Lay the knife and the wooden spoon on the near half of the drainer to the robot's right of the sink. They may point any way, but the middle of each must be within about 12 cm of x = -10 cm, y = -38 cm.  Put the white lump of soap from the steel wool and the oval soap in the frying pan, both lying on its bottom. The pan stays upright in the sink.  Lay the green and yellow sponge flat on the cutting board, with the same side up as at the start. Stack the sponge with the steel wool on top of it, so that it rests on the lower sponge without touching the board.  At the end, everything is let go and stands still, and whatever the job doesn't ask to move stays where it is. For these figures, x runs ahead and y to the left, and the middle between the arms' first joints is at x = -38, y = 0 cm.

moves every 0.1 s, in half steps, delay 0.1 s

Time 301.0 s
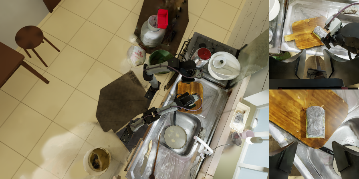C572 R616873346560574531543502410087 L609809371571565472464499407044

R448438476
R461460483
R470480487
R472488486
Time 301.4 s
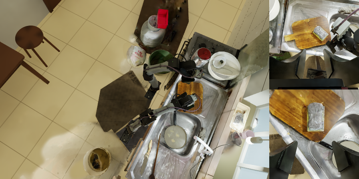C572 R612866344561573531543502410087 L609809371571565472464499407044

R474486488
R474484488
R477482491
R487480493
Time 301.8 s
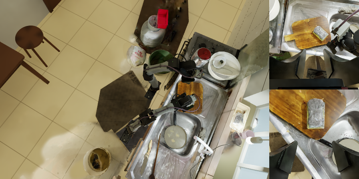C572 R609867343559574531543502410087 L609809371571565472464499407044

R494486499
hold
R500506500
R500506500
